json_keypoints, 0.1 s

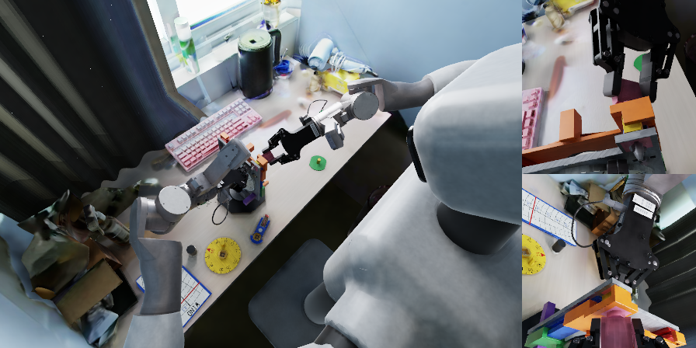R 361 -41 232, 32 89 -34, 74 0 68, 28. L 388 21 202, 8 -85 -52, -96 6 -26, 0. Camera 91 256 798, 37 -36 -85, -69 -72 0
{"right": {"points": [322.9, -146.9, 272.5, 343.2, -40.5, 215.7, 378.3, -40.6, 247.9]}, "left": {"points": [378.1, 123.4, 264.9, 378.6, 22.1, 199.8, 397.8, 20.8, 205.0]}}

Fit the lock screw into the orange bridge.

{"right": {"points": [333.2, -146.8, 280.7, 355.6, -40.8, 228.0, 372.3, -40.8, 239.0]}, "left": {"points": [378.1, 123.6, 264.9, 378.7, 22.2, 199.9, 398.0, 20.9, 205.2]}}
